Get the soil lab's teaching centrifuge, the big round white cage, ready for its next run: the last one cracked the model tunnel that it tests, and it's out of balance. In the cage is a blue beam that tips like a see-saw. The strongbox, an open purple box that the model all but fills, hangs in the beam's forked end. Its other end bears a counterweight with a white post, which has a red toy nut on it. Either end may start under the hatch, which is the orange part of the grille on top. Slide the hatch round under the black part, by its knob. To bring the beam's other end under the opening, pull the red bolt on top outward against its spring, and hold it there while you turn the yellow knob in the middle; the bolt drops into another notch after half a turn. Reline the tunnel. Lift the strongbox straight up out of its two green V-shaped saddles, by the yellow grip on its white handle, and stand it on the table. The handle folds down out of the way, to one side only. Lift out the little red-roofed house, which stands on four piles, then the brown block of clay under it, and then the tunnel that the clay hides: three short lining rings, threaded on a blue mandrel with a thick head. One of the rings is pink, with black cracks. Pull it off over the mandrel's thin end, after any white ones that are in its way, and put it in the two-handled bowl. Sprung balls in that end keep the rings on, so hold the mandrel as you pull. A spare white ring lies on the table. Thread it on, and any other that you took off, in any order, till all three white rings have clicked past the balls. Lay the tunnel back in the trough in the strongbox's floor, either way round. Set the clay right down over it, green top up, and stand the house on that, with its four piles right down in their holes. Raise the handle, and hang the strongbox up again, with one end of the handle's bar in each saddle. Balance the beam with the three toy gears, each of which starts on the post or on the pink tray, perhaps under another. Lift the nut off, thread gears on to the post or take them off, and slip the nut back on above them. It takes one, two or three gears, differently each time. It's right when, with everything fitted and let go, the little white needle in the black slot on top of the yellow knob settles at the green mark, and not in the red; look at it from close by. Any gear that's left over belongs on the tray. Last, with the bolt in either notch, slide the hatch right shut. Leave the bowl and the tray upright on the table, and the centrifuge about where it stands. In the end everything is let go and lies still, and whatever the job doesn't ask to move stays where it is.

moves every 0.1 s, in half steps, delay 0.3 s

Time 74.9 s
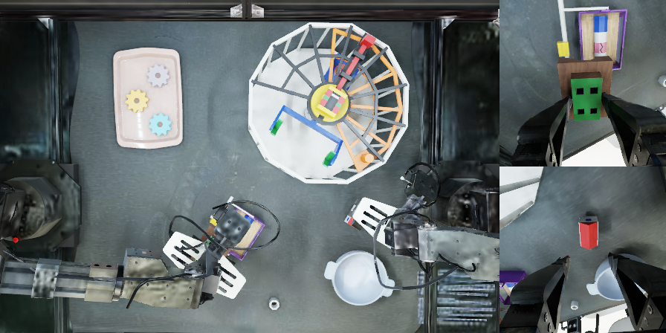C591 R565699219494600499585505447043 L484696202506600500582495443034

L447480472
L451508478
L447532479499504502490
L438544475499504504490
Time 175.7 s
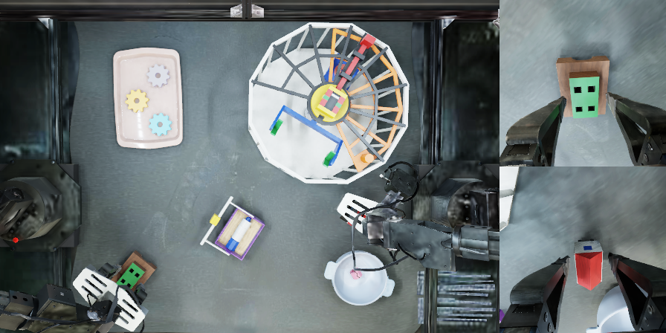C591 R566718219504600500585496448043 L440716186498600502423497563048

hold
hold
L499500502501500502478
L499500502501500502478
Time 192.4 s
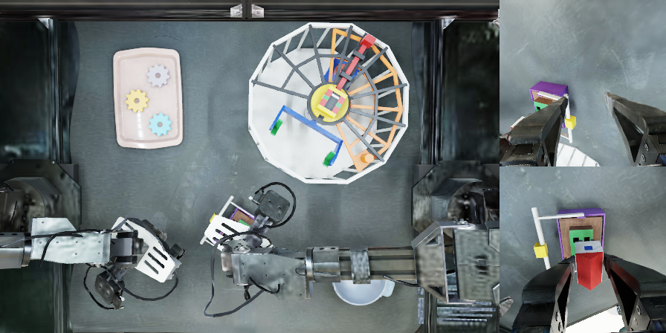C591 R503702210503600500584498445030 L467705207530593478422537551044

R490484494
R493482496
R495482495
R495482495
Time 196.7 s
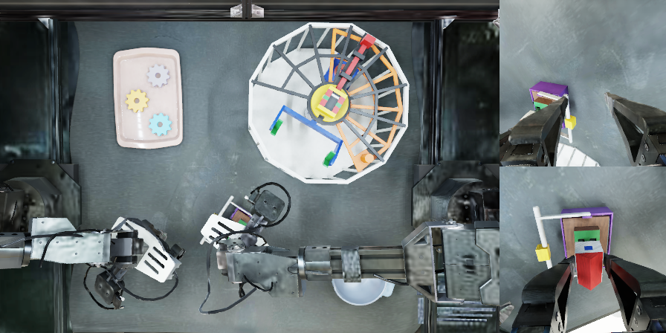C591 R501705210503600501583498444030 L467705207530593478422537551044

R502518499
R504512499
R504508501
R504506499
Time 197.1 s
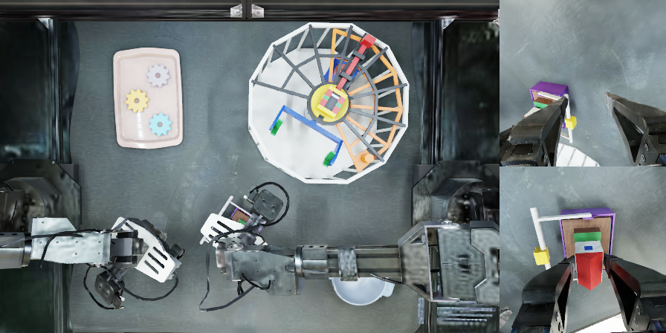C591 R500707210503600501583498444030 L467705207530593478422537551044

R504506499
R504504499
R504504501
hold
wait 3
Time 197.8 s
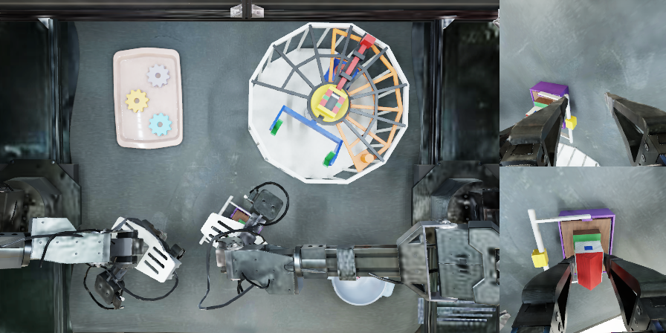C591 R500708210503600501583498444030 L467705207530593478422537551044

R502500499501500498515 L500498500500500500488
R502500499501500498515 L500500500500500500488
R499500498500500500510 L500500500500500500493
R495496497
R497496497
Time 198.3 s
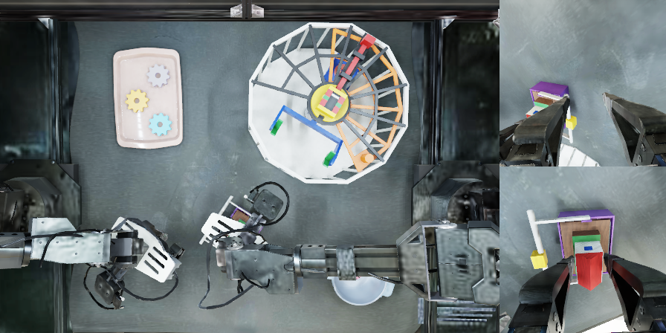C591 R501709210504600501583497444033 L467705207530593478422537551039

R498496499
R498496499
R498496499
hold
R496474501499500504500
R498450501500500508500
R519432508499500511500
R539424517498500509500
R544446518
R554464523 L525500516499500496500
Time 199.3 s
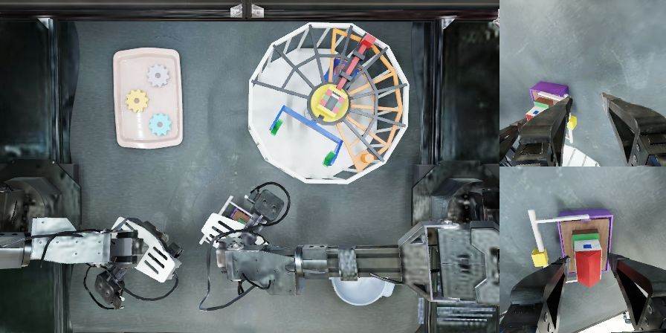C591 R501706210503600501583498444043 L467705207530593478422537551033

R565474527500496500500 L550498532497500495500
R574474530 L568496546494498493500
R554482525 L550496534494496493500
R551486522499498498500 L545498530495496495500
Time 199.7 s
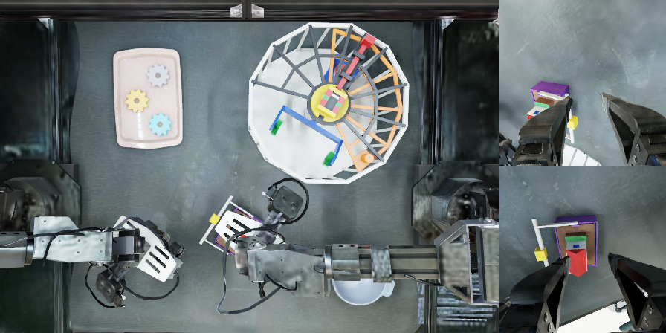C591 R508697213500600500583500444043 L469705208530593478423538552033

R551490520 L544496526494498493500
R549488520 L543496530495498495500
R544488518 L538496527497498495500
R539492515 L530496521
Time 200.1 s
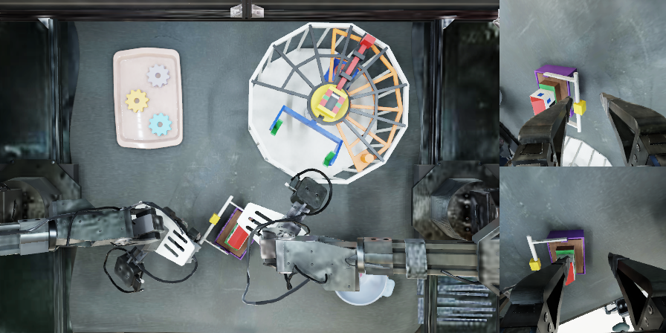C591 R517694217500600500583500445043 L477705214534591475424542550033

R532494512499498498500 L524496514497498497500
R525498508 L519496510
R521498509 L513500509
R521502509 L510506506497500497500
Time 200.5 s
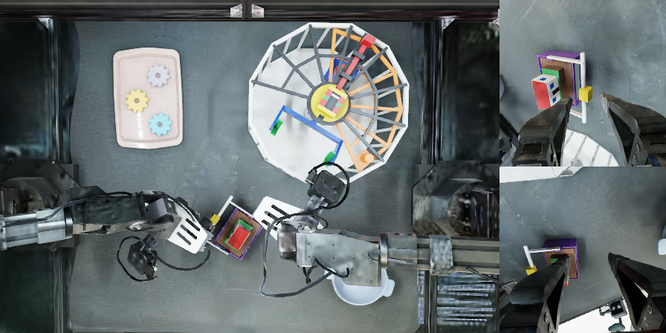C591 R524692220500600500583500445043 L483705218536590474425544549033

R521502511499498496500 L508510506
R523502510 L505512505
R519502510 L501510504
R514502507 L498508501
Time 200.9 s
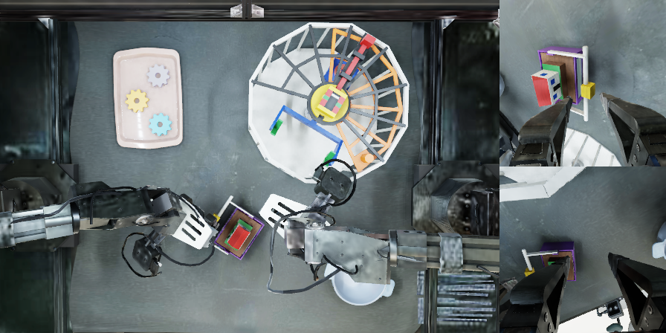C591 R526691221500600499584499445043 L485706219537589473425546549033

R511504503 L496504501
R511504501 L494504502
R509504502 L494502502
R506502500 L494502500
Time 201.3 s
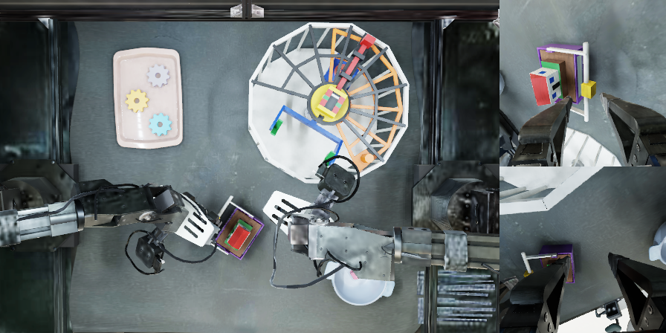C591 R528691222501600499584499445043 L486707220537588472426547548033

R504502501
hold
hold
hold
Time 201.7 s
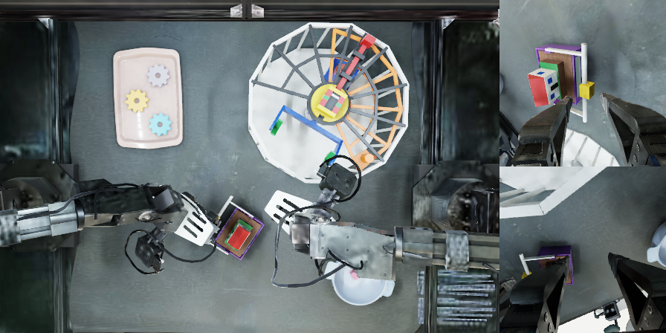C591 R529691222502600499584498446043 L486708220537589472425546548033

hold
L508512498
L513524493501502498500
L512534489
L509534485
L504530484501504502500
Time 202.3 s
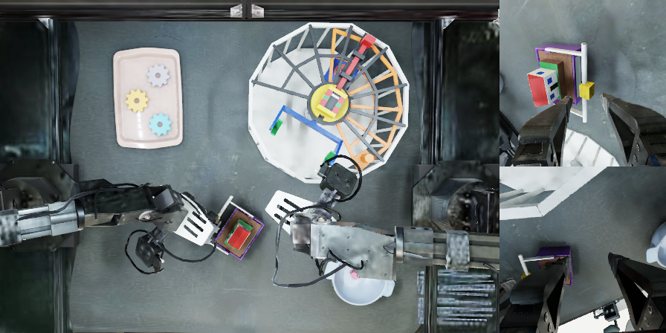C591 R529691222502600499584498446043 L486708220538588473426547548033

L505524486
L505520488
L507520488500502500500
L507520488
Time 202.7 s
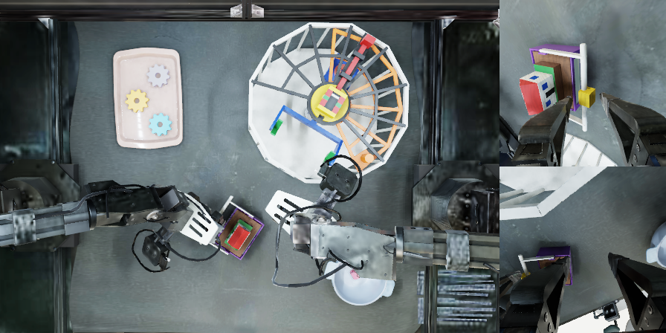C591 R529691222502600499584498446043 L488713220538588473426547548033

L509516487
L505512488
L502508491
L502504491
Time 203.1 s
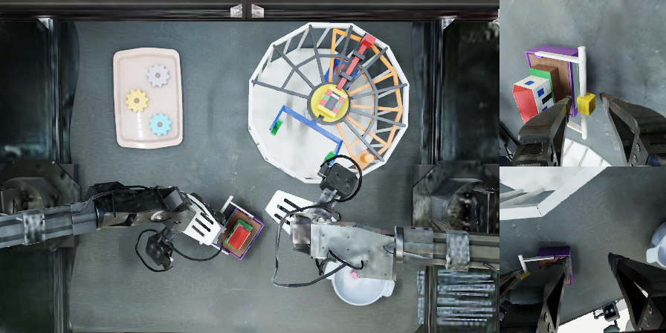C591 R529691222502600499584498446043 L489716219539588473426547548033

L502502493
L502502491
L502502491
L502500493
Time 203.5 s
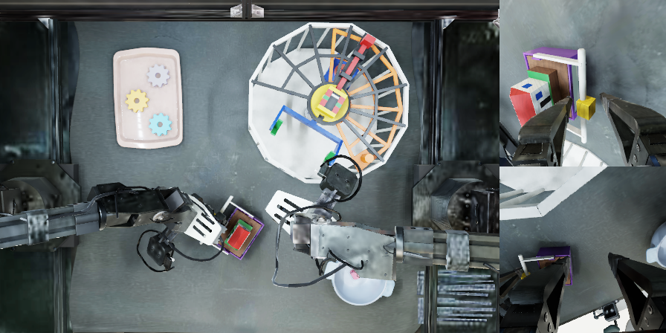C591 R529691222502600499584498446043 L489717219539588473426547548033

hold
hold
hold
hold
hold
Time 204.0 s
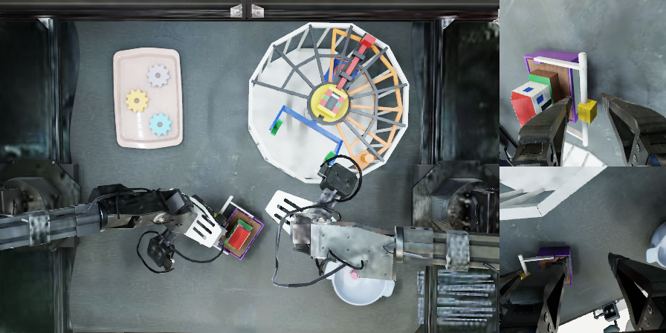C591 R529691222502600499584498446043 L489717218538588473427547549033

L500484500498498494500
L498468499498498492500
L505448497500498492500
L514434496500500492500
L517432494
L518430491
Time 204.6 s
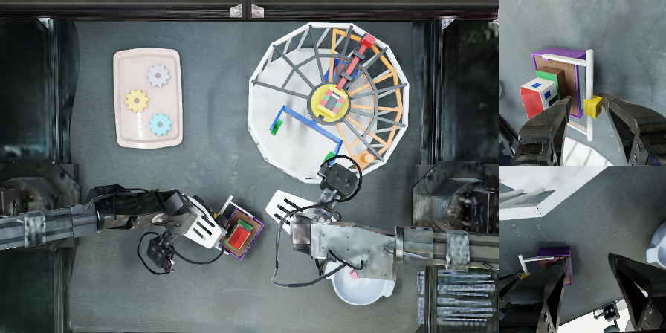C591 R529691222502600499584498446043 L490714217541587473428549548033

L517446487506500507500
L521456486510500516500
L521468484517502525500
L517478487522504527500
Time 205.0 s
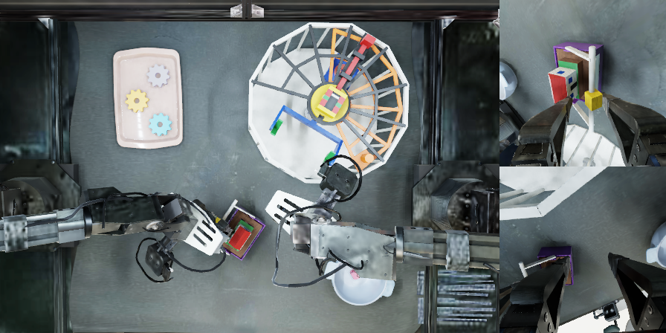C591 R529691222502600499584498446043 L493704216541587473428550548033

L520484489522504529500
L522488488522502529500
L516492492515502519500
L514494492512502515500
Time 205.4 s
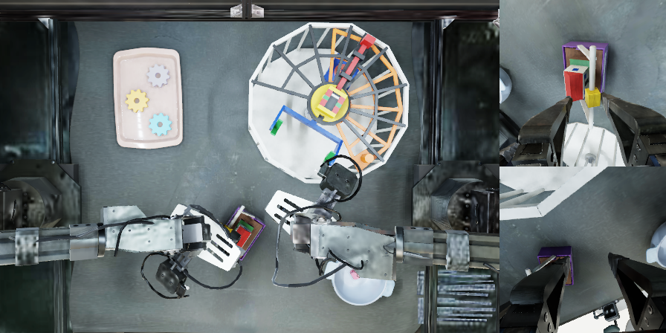C591 R529691222502600499584498446043 L496699214528594481421533552033

L515494494510500514500
L515494494510500516500
L511494495509500510500
L511496493509500510500
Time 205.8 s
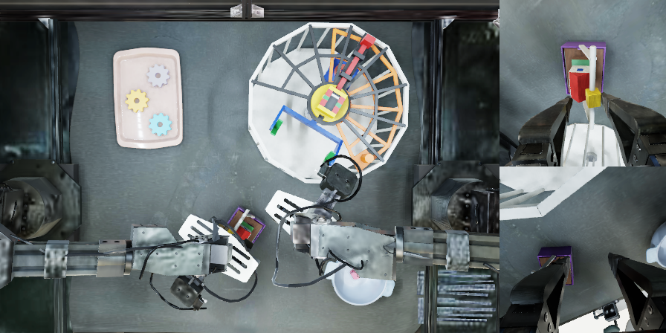C591 R529691222502600499584498446043 L498699212514599491418517554033

L513498493510500514500
L512500491511502518500
L509496494507502511500
L505496497
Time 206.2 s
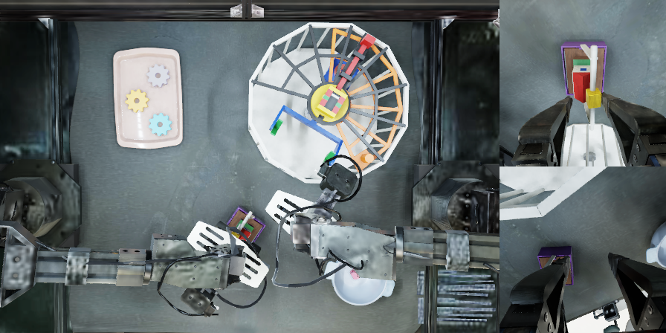C591 R529691222502600499584498446043 L500699211506600496417507555033

L504494499
L502494499
L502492499
L502492499
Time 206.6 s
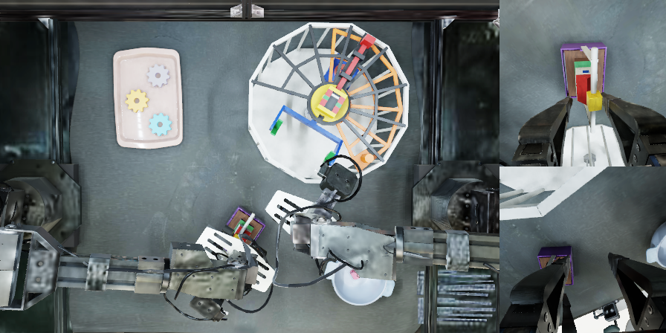C591 R529691222502600499584498446043 L501700210499600500417499555033

L502492499
L502494501
L502494501
L501494502
L501494502
L502494501
L502496499
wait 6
R499498502500500500492 L493490504500500500508
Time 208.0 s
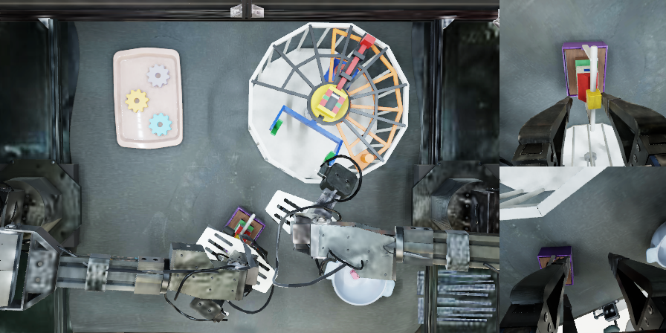C591 R529691222502600499584498446043 L502699210499600500417499555033

R500500500500500500492 L485478506500500500508
L465460507500496500505
L444456506498494501500
L448466505496494501500
L439478505494494500500
L425490507494490502500
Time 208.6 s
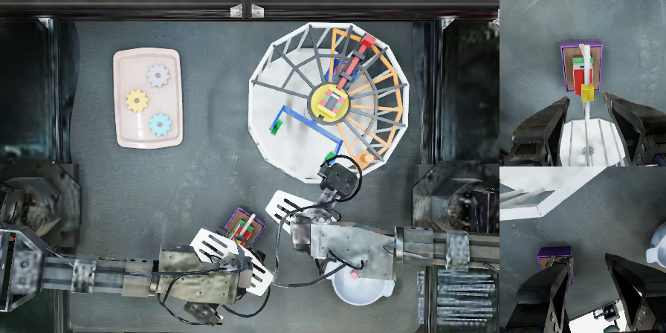C591 R529691222502600499584498446036 L499693210501600500416501555040

L416492510494488500500
L440500507494492502500
L440502509494490502500
L429500512492488500500
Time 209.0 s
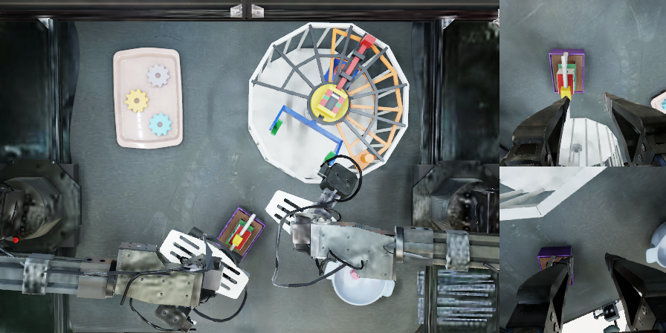C591 R529691222502600499584498446036 L488686211503600497414505552040

L417496513491486498500
L441502511492488502500
L453496525487482499500
L452488539481472497500
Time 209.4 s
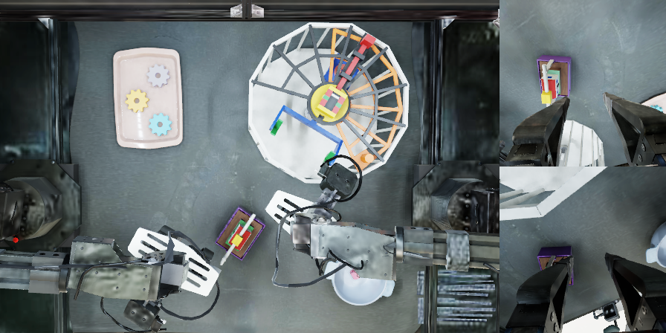C591 R529691222502600499584498446036 L477683212507600493412509547040

L466494536485476498500
L498492540484478496500
L524490543482478494500
L526490543484478494500
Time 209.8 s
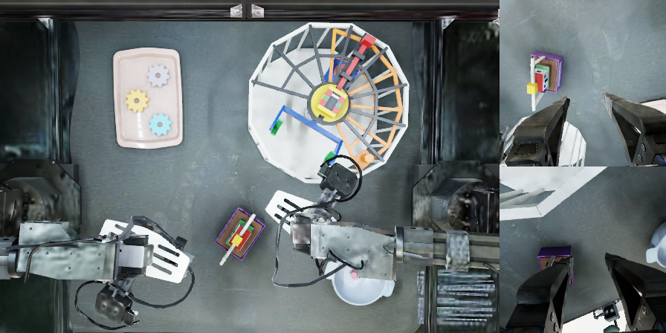C591 R529691222502600499584498446036 L468678217513598486408517535040

R472494489 L538494544484478496500
R444490477501500502500 L547500544482480496500
R424488468499502504500 L554504550481478497500
R446494475 L538510536485484500500
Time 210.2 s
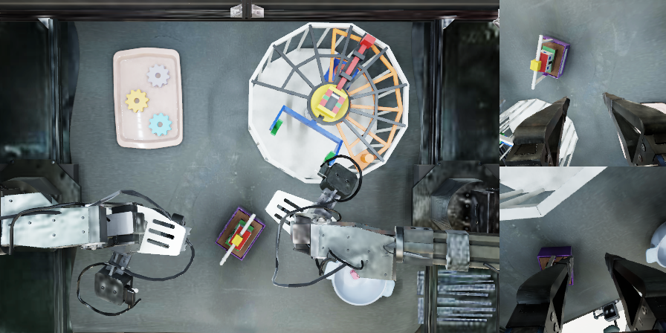C591 R529691222502600499584498446036 L471674223521596479406525521040

R447494472 L541506537485484500500
R436490469 L552500540483482498500
R428490463499500502500 L557498551482478496500
R425490460 L558498555480476495500
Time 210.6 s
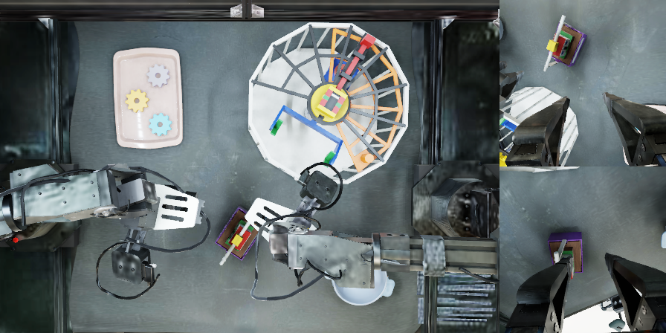C591 R519689219500600499584499445036 L478672230527593474405530509040

R422490461499502504500 L560498555480476493500
R426492461 L560498555480476493500
R451502471 L560496555480476493500
R477510481 L562496556478474493500
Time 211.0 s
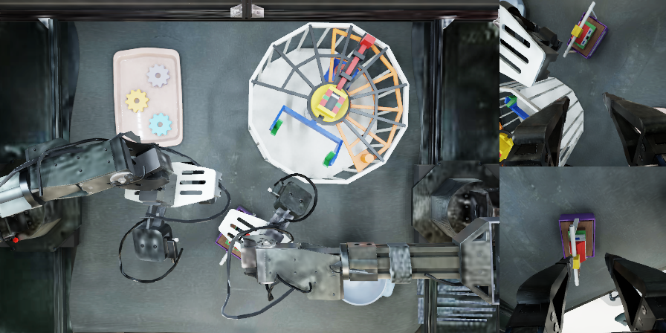C591 R507687214499600498583500444036 L487669238535588469407535494040

R489516490 L560496555480476495500
R492510492 L560496557478476493500
R494506491 L562496556478474493500
R496502491 L558496555480476493500
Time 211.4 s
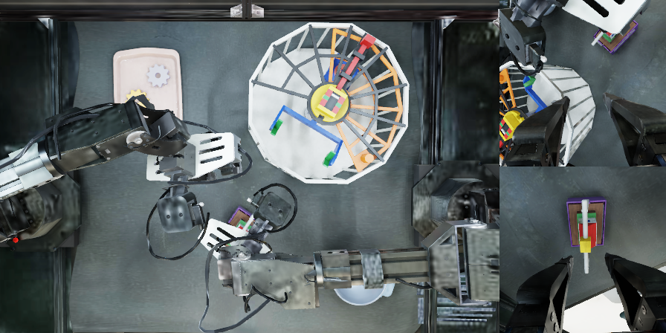C591 R500688210499600498583500444036 L497666247545582466411539478040

R496500493 L558498557479474491500
R496500493 L561500559477474491500
R496500493 L555502552480476493500
R498500494 L556504556479474491500
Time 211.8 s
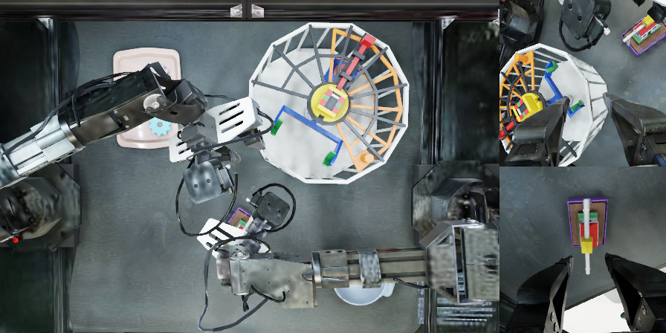C591 R500689210498600498583500444036 L507663256555576464418541461040

L559504559477472490500
L546506548480478493500
L547510552479476491500
L554512558474470488500
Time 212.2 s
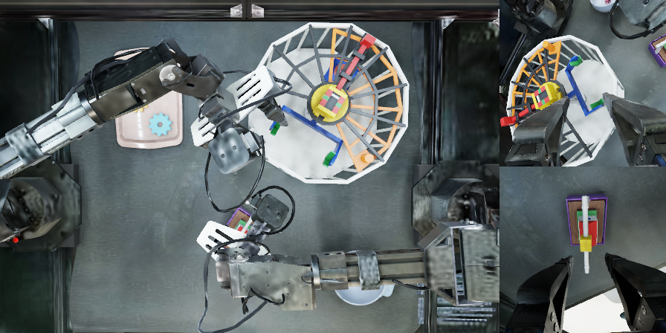C591 R500689209498600498583500444036 L516661264564568465427541445040

L539512546481476492500
L537514548481476490500
L547516552477472490500
L553520563472466487500
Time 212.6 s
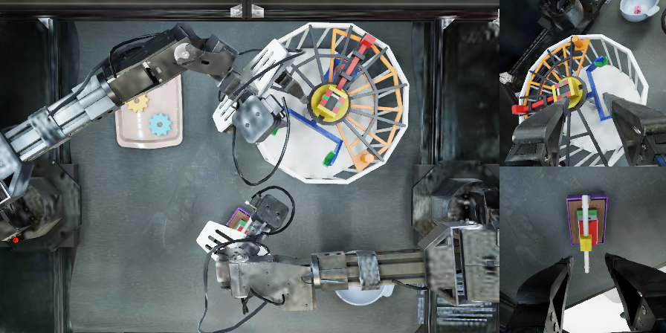C591 R499689209498600498583501444036 L524661272573560468439538431040

L551522569472464487500
L550522565471464485500
L548526566471464485500
L548526564471464485500
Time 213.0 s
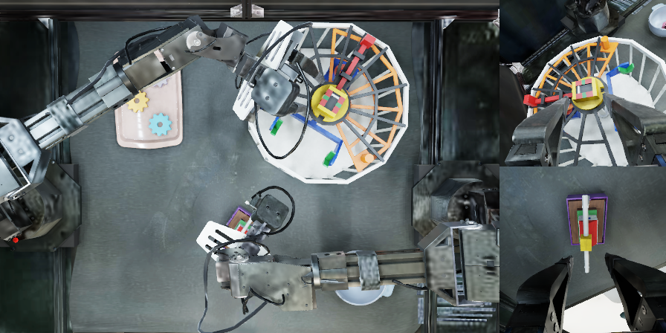C591 R499689209498600498583501444036 L532662280582551474454532417040

L546528565471464485500
L546524565474464486500
L540524560476466488500
L530520542483476490500
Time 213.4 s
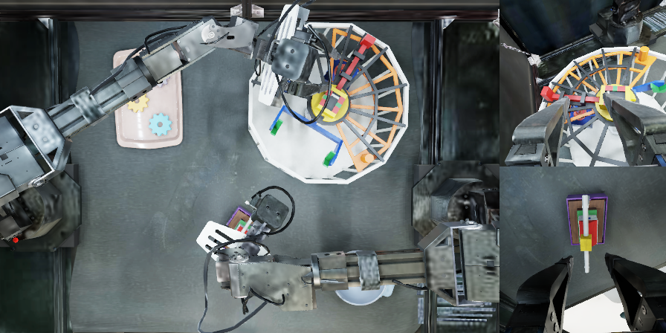C591 R499689209498600498583501444036 L541665289591540485475521405040

L527518532483482492500
L525518526486484493500
L524516523486484493500
L521516517488486495500
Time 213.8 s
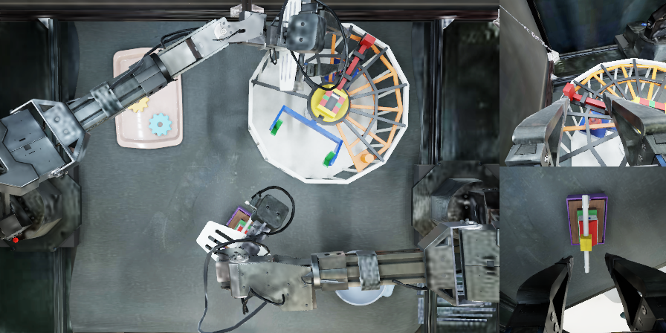C591 R499689209498600498583501444036 L547667299595532498494510401040

L518512514491490496500
L515512509493494498500
L510514508495494497500
L510520506495494497500
